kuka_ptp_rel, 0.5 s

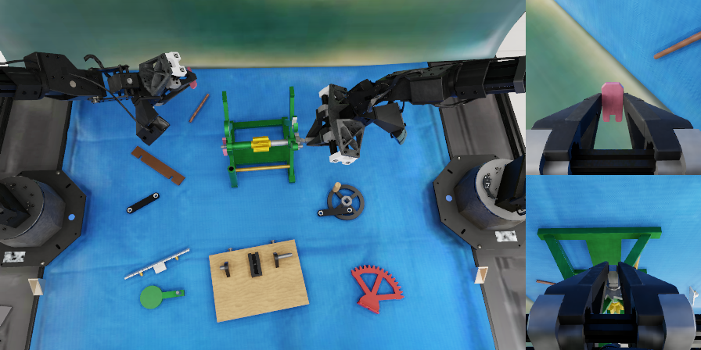R joints -28 -1 41 33 28 123, 131 -116 86, -3 48 -88, -100 -5 0, 8. L joints 45 -1 49 42 -15 73, 270 146 106, 44 -67 -60, -5 64 -76, 19. Camera -207 3 771, 36 -1 -93, -3 -100 0

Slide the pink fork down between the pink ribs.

R: PTP_REL {A1 0.10, A2 -0.05, A3 0.06, A4 -0.04, A5 -0.05, A6 0.12}
R: GRIP(0.0)
L: PTP_REL {A1 2.38, A2 0.09, A3 2.58, A4 7.31, A5 -14.99, A6 -20.24}
L: GRIP(5.3)
